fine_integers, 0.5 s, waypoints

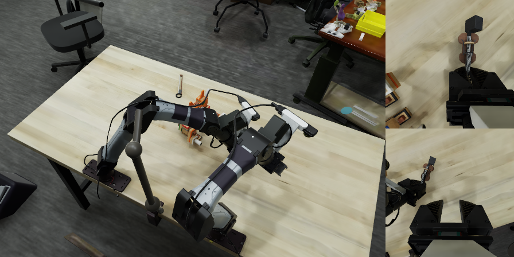R 222 -321 216, 48 -17 -86, -34 -94 -1, 45. L 326 -213 60, 32 -48 -82, -66 -73 17, 11. Camera -382 -345 1064, 56 29 -78, 47 -88 0
22229,-32119,21563,29092,-5148,7885,4500,32613,-21253,5971,25351,-9080,6788,1077

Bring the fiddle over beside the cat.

22235,-32114,21582,29074,-5106,7905,4494,33629,-21468,4037,25629,-9017,7079,0
